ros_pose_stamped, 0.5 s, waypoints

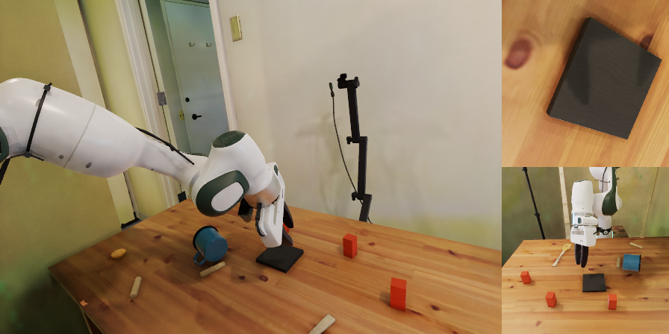R 640 -205 107, 44 -8 -89, 84 39 38, 51. Camera 90 -547 506, 75 60 -29, 59 -80 -13
pose: {position: {x: 0.6398, y: -0.2046, z: 0.1073}, orientation: {x: 0.546, y: 0.806, z: 0.093, w: 0.210}}
gripper: {position: 0.0512}

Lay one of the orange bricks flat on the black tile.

pose: {position: {x: 0.7007, y: -0.2648, z: 0.1098}, orientation: {x: 0.322, y: 0.904, z: 0.045, w: 0.279}}
gripper: {position: 0.0502}
